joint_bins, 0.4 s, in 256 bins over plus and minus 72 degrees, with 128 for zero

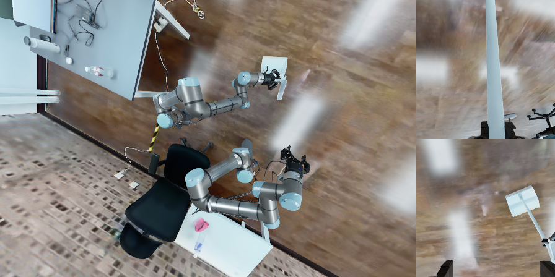R joints 45 -126 111 -96 -69 -42, 383 -432 1109, 48 2 -88, -2 100 1, 88. L joints 46 -35 84 -193 -102 19, 685 -181 747, 43 -70 -57, 89 42 16, 18. Camera 486 -67 1959, -36 7 -93, 51 -82 -26

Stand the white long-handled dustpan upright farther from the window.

128 128 128 128 128 128 255 124 144 95 148 118 136 0
